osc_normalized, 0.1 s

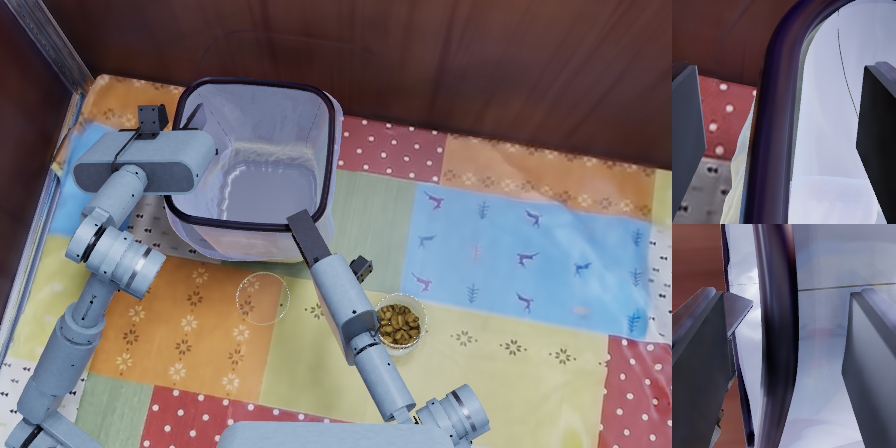R 469 49 268, 86 45 -24, -22 -11 -97, 35. L 631 224 262, 76 -14 -64, -4 -98 18, 49. Camera 202 -1 1206, 28 1 -96, 2 -100 0

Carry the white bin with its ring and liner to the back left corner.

[0.000, 0.003, -0.001, 0.000, 0.000, 0.000, 0.38, 0.001, -0.002, -0.004, 0.000, 0.000, 0.000, 0.06]
